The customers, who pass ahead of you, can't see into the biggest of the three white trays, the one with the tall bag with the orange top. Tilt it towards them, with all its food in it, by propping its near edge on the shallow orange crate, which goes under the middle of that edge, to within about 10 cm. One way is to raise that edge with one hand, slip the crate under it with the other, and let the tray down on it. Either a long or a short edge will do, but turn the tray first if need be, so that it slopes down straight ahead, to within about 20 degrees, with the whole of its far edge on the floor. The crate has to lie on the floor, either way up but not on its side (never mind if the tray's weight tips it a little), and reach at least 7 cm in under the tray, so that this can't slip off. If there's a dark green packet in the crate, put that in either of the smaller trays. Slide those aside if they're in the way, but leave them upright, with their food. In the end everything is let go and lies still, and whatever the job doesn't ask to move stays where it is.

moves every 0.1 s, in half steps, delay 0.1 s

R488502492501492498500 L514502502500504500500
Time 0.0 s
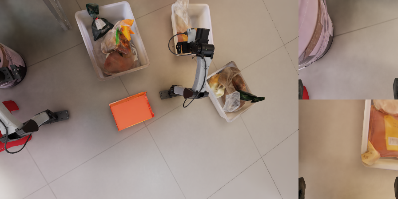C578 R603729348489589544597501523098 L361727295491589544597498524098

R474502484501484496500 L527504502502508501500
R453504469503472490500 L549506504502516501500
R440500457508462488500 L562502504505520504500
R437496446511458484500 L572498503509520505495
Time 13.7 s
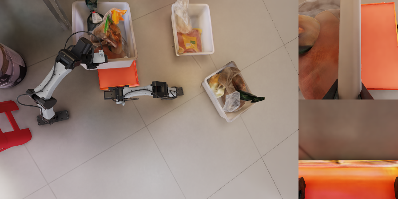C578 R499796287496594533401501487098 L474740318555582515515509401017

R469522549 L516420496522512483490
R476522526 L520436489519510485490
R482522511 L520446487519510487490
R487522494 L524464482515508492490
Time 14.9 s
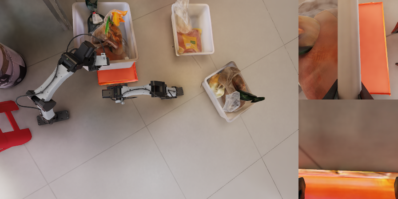C578 R498795284497594534402504482098 L477744315552584517513512402017

R488486469497506503500 L514506489
R488484471496506505500 L513508491
R487486473498506506500 L511512491500496500490
R490488472497504503500 L511512491500496500490
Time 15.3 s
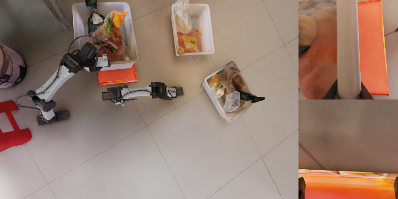C578 R498794282498594534402504483098 L478746313551584516513511401017

R490484472496504505500 L508510494499496502490
R488488478496504505500 L505504497
R489492480496504505500 L505504497
R488492484496504505500 L505504497
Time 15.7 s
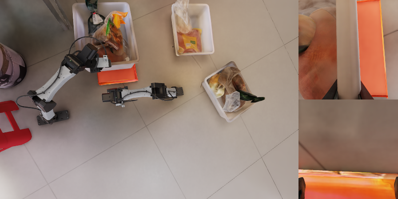C578 R498793280498594535402504483098 L478747313551584516513511401017

R488492484496504505500 L505504497
R488492484496504505500 L505504497
R488492484496504505500 L505504497
R491494487 L505504497
R497500491 L502504501
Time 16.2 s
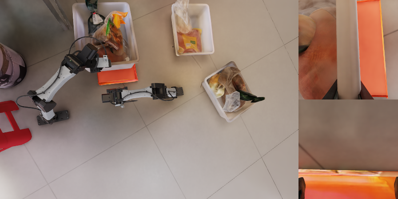C578 R497791279496594534401501484098 L478747313551584516514511402017

R500504494
R499506496
R501506496
R501506498 L498504499
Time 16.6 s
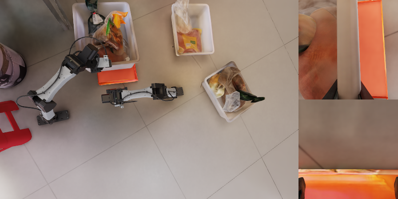C578 R496791279495594534401501485098 L478747313551584517515511402017

R501506498 L498504499
R500506500 L496502499
R500506500 L496502499
R502506501 L498502499
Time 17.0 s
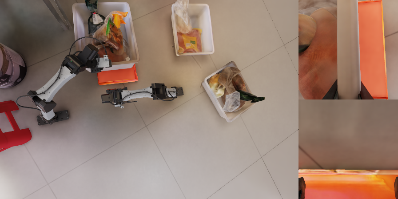C578 R496791279495594534401500485098 L479747313551584517515511402017

R502506501 L496502501
R502508501
R502506501 L498502499500500500540
R502506501 L500498500500500500540
R502506501 L492496493498502499536
L486508490495506503510
L477506485495508503500
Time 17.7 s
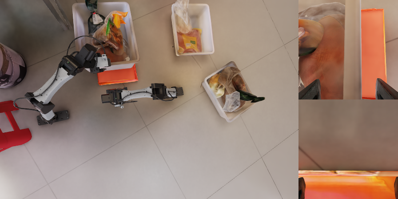C578 R496791279496594534401501485098 L478740313555581522519514403065

L470502481494508500500
L457492477492508498500
L451486475492510498500
L455488474492512498500
